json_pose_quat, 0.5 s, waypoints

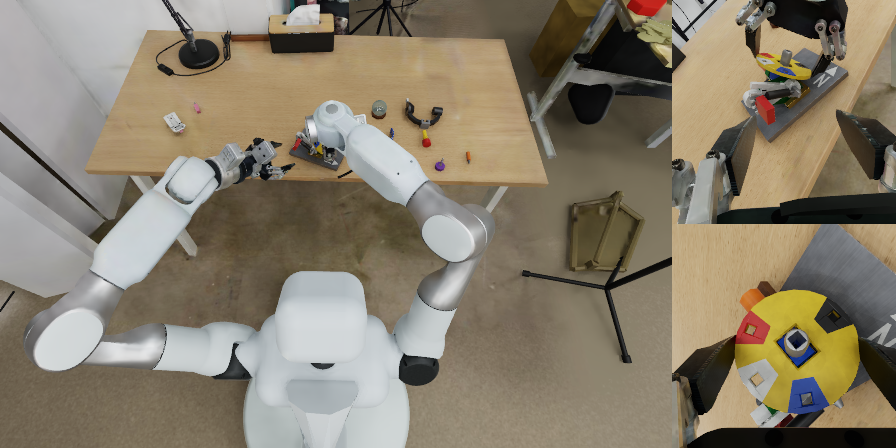R 603 12 51, 57 11 -82, -79 -22 -58, 86. L 495 109 112, 65 -58 -50, -76 -54 -36, 61. Camera -131 -18 877, 48 -1 -88, 0 -100 1
{"right": {"position": [0.603, 0.012, 0.051], "rotation": [0.226, -0.755, 0.582, -0.201], "gripper": 0.086}, "left": {"position": [0.495, 0.109, 0.112], "rotation": [0.074, 0.725, -0.474, 0.494], "gripper": 0.061}}

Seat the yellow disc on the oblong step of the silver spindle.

{"right": {"position": [0.603, 0.014, 0.050], "rotation": [0.222, -0.756, 0.582, -0.201], "gripper": 0.074}, "left": {"gripper": 0.060}}
